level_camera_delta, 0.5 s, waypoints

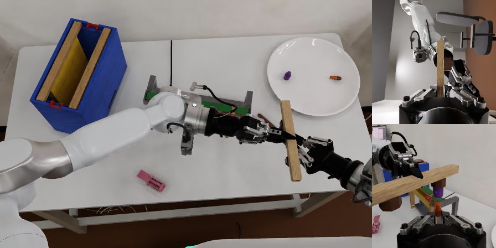R 239 822 330, -67 37 64, 69 -2 73, 14. L 233 742 293, 97 0 -23, 0 100 -1, 14. Camera 1081, 0 91 40, 100 0 0

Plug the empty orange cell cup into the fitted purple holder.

R499488502502500502486 L500500500500500500486
